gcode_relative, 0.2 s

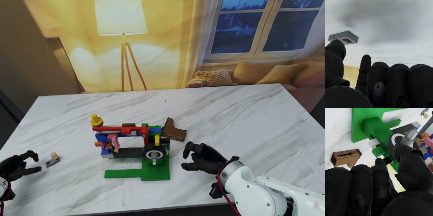R 365 -79 182, 17 93 -33, -96 23 17, 25, tips 15 -127 202, 26 -146 198, -1 -111 118, 8 -116 107, 22 -114 97. L 451 515 36, 42 -57 -71, 80 60 -1, 36, tips -18 133 200, -7 167 193, -10 125 107, -2 127 93, 8 125 80. Camera 77 -4 704, 72 -1 -70, -4 -100 -2

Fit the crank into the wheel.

T1 G91 G1 X0.0 Y0.0 Z0.0 A0.0 B0.0 C0.0 S26.5
T2 G91 G1 X0.4 Y-1.0 Z-0.6 A0.0 B0.0 C0.0 S39.1
